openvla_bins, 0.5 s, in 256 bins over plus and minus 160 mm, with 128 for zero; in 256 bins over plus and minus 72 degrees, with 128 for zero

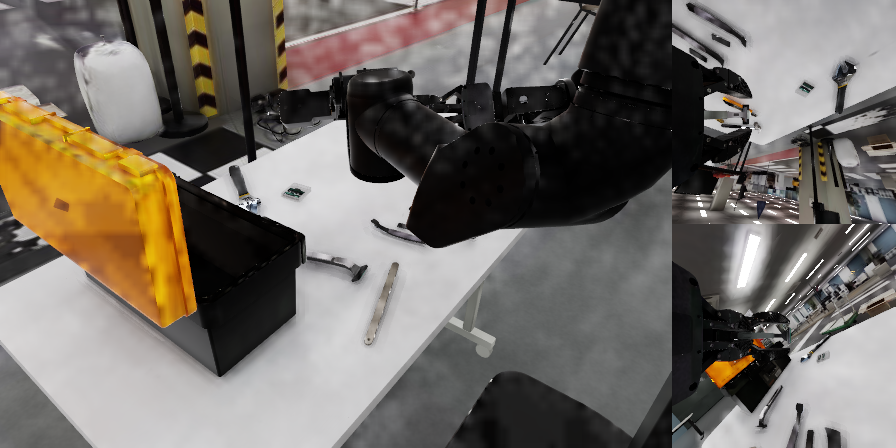R 98 -173 839, -100 9 4, 9 99 -6, 14. L 44 -162 916, -1 7 100, -8 -99 7, 59. Camera 544, 0 -82 -57

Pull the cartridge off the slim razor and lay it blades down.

128 128 128 128 128 128 0 128 128 129 128 128 128 0
